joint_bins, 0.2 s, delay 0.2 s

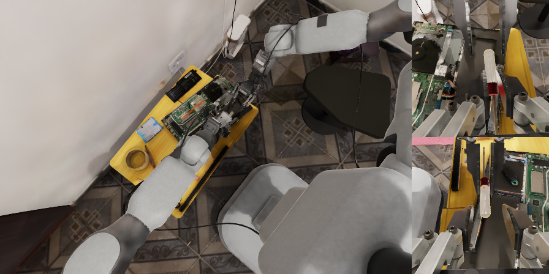R joints 19 22 -90 86 49 20 -53, 378 -201 122, -4 77 -64, 100 5 0, 35. L joints -22 -69 91 -98 -73 14 5, 373 -166 113, 4 -67 -74, -100 -6 0, 11. Camera 287 71 965, 12 -14 -98, -76 -65 0

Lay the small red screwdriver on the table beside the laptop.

127 129 128 126 128 131 127 0 128 128 128 128 128 128 128 0
